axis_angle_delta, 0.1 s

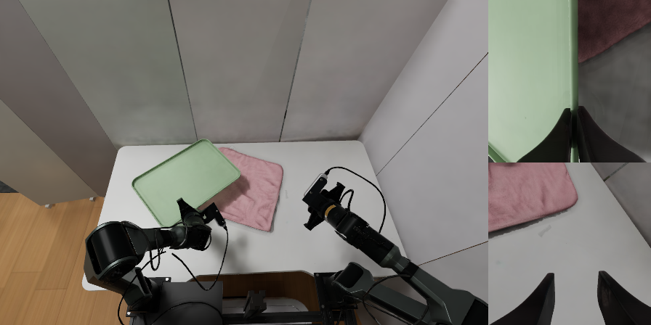R 236 -232 244, 69 8 -72, 60 -61 51, 33. L 251 189 106, 61 28 -74, -59 -46 -66, 6. Camera -105 23 981, 55 -4 -84, -3 -100 2

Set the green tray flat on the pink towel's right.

right position: 1.3 3.4 -0.2; rotation: -0.48 -0.24 0.84 9.4; gripper: 2.7
left position: 0.4 -1.6 2.2; rotation: 0.10 -0.21 -0.97 9.3; gripper: 0.0
